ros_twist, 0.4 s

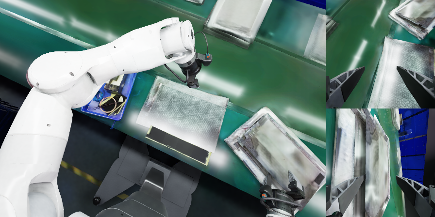R 322 -454 79, 86 -15 -48, 44 -24 86, 79. L 556 24 152, 16 -45 -88, -95 -32 -1, 79. Camera 221 33 723, 24 12 -96, 42 -91 0

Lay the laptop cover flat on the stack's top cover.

right_twist: {linear: {x: -0.053, y: 0.012, z: -0.002}, angular: {x: 0.01, y: 0.01, z: 0.01}}
right_gripper: {position: 0.080}
left_twist: {linear: {x: 0.000, y: 0.000, z: 0.000}, angular: {x: 0.00, y: 0.00, z: 0.00}}
left_gripper: {position: 0.080}
